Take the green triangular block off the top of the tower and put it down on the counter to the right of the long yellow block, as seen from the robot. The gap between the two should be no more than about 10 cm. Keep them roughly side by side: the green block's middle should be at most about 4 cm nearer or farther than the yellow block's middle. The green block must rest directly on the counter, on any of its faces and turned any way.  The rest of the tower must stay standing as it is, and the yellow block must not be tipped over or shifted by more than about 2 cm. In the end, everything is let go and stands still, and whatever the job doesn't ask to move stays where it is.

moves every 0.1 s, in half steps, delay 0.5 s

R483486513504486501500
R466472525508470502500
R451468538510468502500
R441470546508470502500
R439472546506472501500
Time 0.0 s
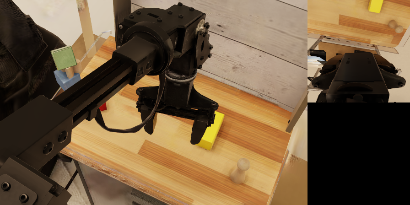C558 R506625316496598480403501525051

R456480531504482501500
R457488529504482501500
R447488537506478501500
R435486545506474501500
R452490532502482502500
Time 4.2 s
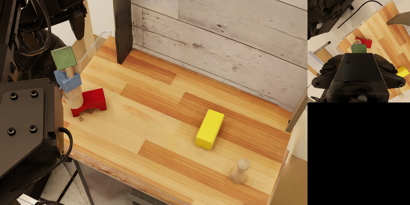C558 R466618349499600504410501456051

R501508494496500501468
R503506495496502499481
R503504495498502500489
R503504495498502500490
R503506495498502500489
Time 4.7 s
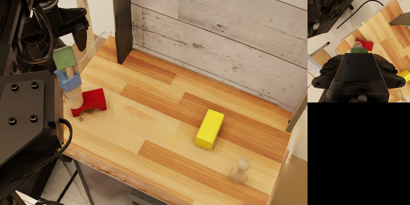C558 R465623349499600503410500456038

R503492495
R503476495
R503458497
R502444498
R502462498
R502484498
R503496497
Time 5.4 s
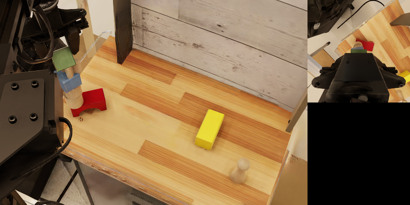C558 R465623348499600501410499456030

R503496497
R502498498
R502496498
R502498498
R502498498
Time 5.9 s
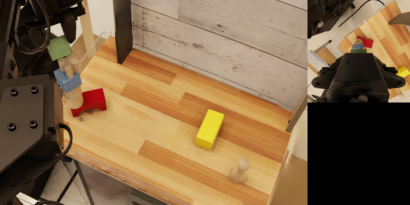C558 R465616348498600501410499456030

R502498498
R502498498
R502498498
R502496498
R502496498
R502498498
R528498492500504500490
R552498485498510500490
R570500481500512500490
R581508475498512500490
R581508475498512500490
R555506483500510500490
R555510483500510500490
R564514479500508500490
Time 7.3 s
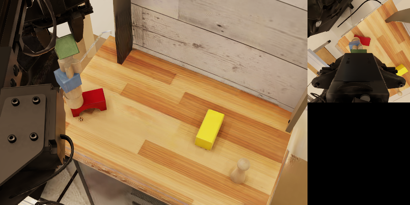C558 R472615346499600502410500457030

R577516476500512500490
R557512482498510500490
R555516481498510500490
R564524479500508500490
R575528474498512500490
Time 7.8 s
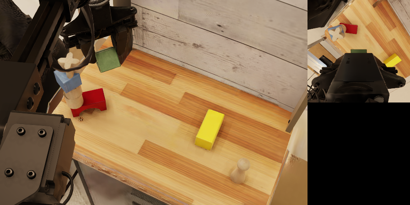C558 R486617342499600501407499462030

R554520479498510502490
R552524479498510502490
R560532476498508502490
R571538475498510502490
R549528480498510502490
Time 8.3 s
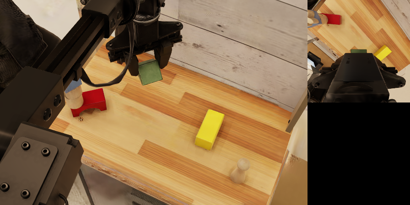C558 R501619338500600503406501467030

R546532477498510502490
R554540477498508502490
R563548473495512503490
R546536479497510503490
R543538481498508502490
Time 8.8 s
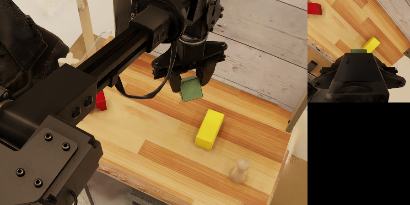C558 R514625334500600503404501472030

R549548482500508500490
R554558479500510502490
R539542482498508502490
R532544485500508502490
R536556487500508500490
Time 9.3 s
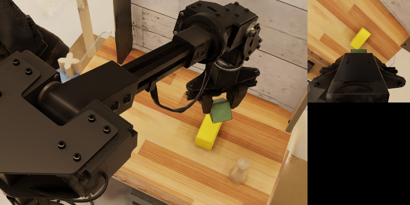C558 R525633331500600502403501476030

R534560485498510502490
R525562487500512502490
R517566489500512502490
R508556492500510502490
R502544490497506503490
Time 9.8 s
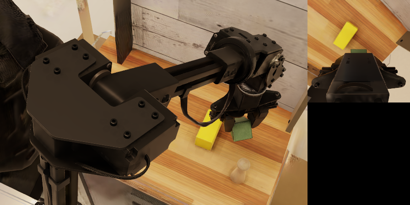C558 R535645328500600502402501482030

R502526492
R502518492
R502510492500504500522
R502506492500504500522
R501504494500504500515
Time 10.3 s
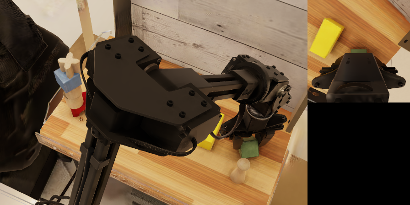C558 R539657328501600502401501486030

R502504492
R502504492
R500504492
R502504492
R502492492
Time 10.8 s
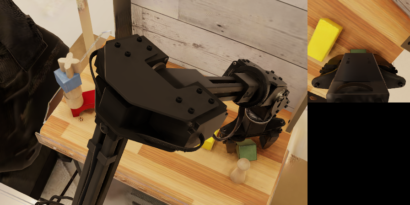C558 R539659328501600502401501486050

R502476492
R501450494
R503430495
R505424495
R507422495
R507452495
R507482495502506498500
R505498495
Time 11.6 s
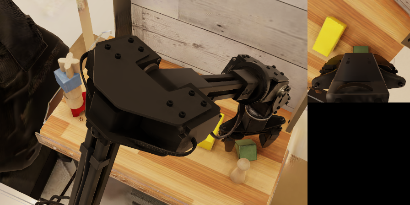C558 R537652327498600500401498486050

R506502493
R504502493
R506500493
R506500493
R504500493
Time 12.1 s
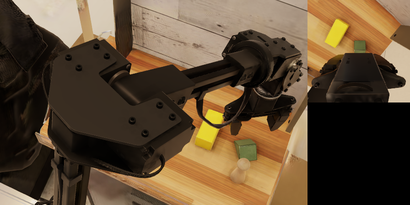C558 R538642328500600502401500487050

R504500493
R504500493
R504502493
R504502493
R503502495
R503500497
R501500494
R501500496
R503500497
R503502495
R503500495
R503500497
R501502496
R503500497
R501500496
R503500497
R503500497
R503500497
R503500497
R503500497
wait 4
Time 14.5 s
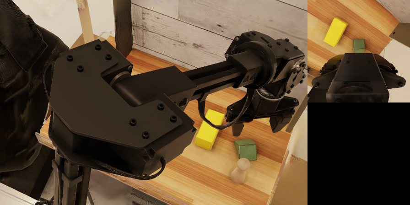C558 R539642327500600502401500488050

done
